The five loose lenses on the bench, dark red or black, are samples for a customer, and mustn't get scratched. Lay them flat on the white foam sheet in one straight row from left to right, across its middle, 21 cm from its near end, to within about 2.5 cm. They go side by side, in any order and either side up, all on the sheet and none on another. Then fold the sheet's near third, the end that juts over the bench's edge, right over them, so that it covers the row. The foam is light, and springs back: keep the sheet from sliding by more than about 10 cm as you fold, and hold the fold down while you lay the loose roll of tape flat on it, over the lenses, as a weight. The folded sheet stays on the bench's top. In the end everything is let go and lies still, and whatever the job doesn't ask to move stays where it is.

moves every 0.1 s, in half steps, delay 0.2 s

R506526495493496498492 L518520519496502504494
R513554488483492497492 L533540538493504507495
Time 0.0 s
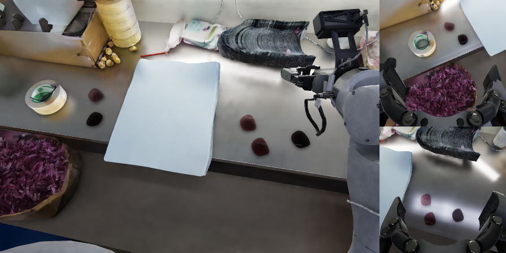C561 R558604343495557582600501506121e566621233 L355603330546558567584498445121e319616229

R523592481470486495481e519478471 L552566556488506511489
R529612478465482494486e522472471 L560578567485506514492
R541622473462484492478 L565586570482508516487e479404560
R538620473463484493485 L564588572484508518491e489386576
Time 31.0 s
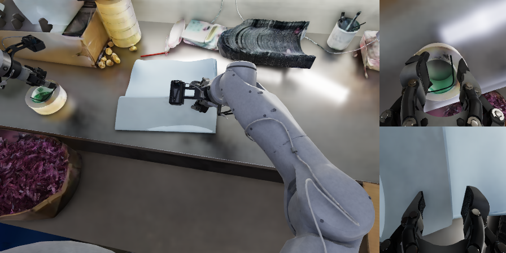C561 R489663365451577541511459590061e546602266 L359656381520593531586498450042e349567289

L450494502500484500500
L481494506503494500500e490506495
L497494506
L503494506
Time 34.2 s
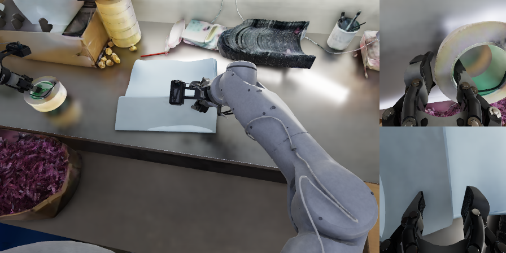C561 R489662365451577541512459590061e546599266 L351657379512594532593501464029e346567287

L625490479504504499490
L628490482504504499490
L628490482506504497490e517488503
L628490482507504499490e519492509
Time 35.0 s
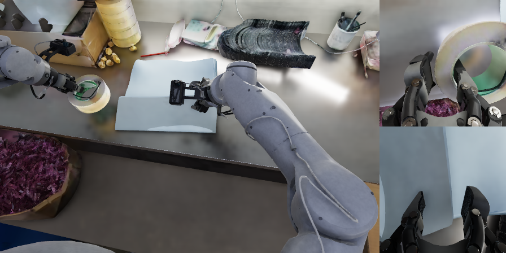C561 R489662365451577541512459590061e546599266 L398653372512592538593503464029e355558288

L627496480506504500490
L629494481507506499490
L627496480506504497490e557512523
L627496480e561516525
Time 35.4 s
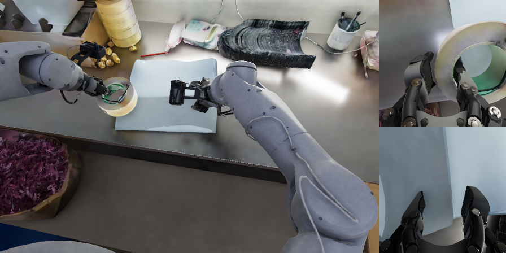C561 R489662365451577541512459590061e546599266 L422653368512590541593504462029e366557292

L622502482504502499490
L614508484507502499490
L582528489
L554544493
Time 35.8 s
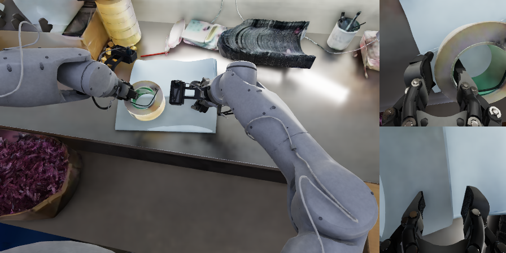C561 R489662365451577541512459590061e546599266 L445655363513589544592506462029e378561296

L523538501
L511522500
L504504504
L503500503
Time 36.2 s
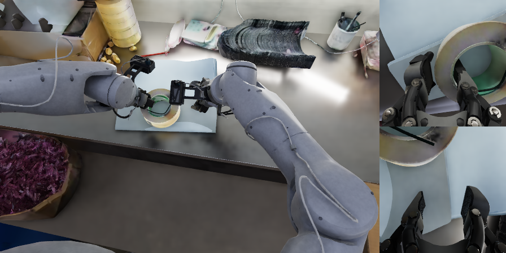C561 R489662365451577541512459590061e546599266 L452662362513589544592505461029e384565299

hold
L501498504
L501498504
hold
hold
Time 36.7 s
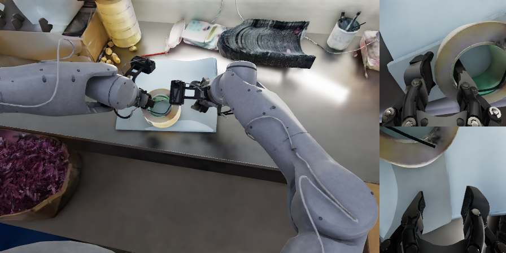C561 R489662365451577541512459590061e546599266 L452662363513589544592505461029e385566299

hold
L500498500500500500520
L500498500500502500520
L500498500500502500517
hold
R509480497 L499474501
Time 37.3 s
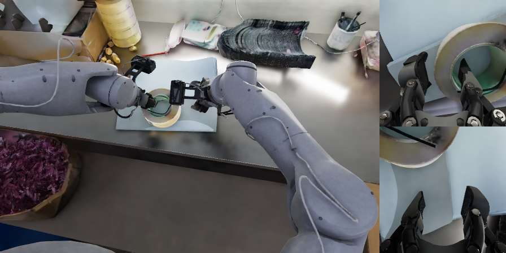C561 R489662365451577541512459590061e546598266 L452662363514589544592505461048e385565299

R519458496e513464493 L499448501
R553434486e533450474 L494424500
R582426473 L489418497
R603424467 L446432492
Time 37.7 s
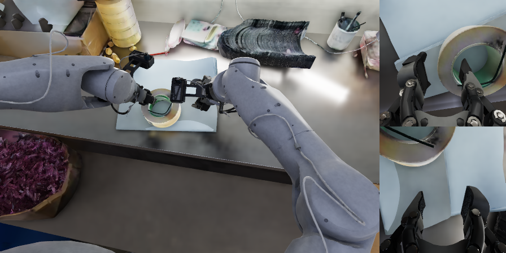C561 R493656364451577540511460591061e550595263 L451654363513589544592506461048e381561297

R605424463 L406448487
R590436471 L380464483
R570448478 L385466482
R536472489e511470482 L406474484
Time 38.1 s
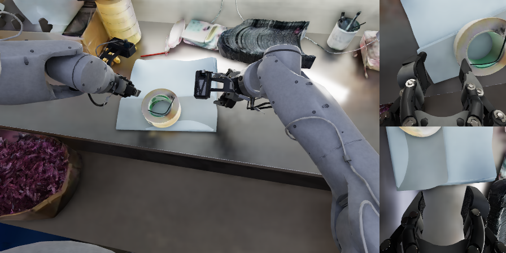C561 R512642356451577540511460591061e558587255 L436642361514589544592505461048e370553291

R514488498e500468494 L427480489e433498469
R504500499 L462492492e461506484
L490498495
L504500496
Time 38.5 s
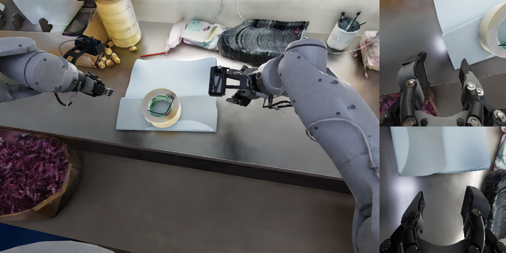C561 R516639355451577541512459590061e560584251 L422638359513589544592506461048e357551285

hold
hold
hold
hold
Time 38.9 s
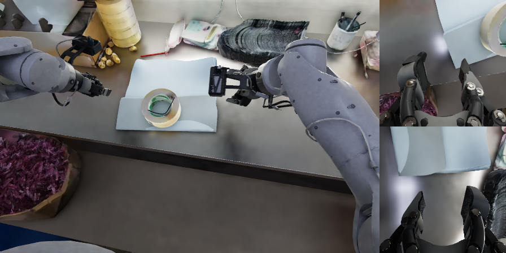C561 R516639355451577541512459590061e560583251 L421638359514589544592505461048e356551284

hold
hold
hold
hold
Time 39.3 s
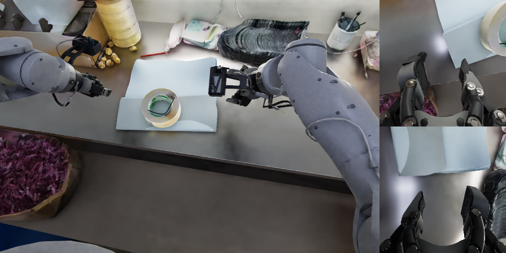C561 R516639355451577541512459590061e560583251 L421638358514589544592505461048e356551284

hold
hold
hold
hold
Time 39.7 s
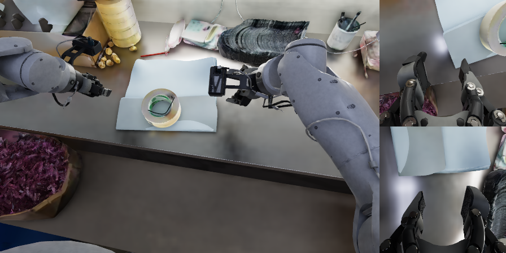C561 R516639355451577541512459590061e560583251 L421638358514589544592505461048e356551284

hold
hold
hold
hold
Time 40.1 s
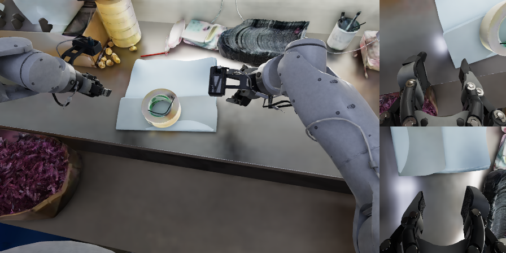C561 R516639355451577541512459590061e560583251 L421638358514589544592505461048e356551284

done
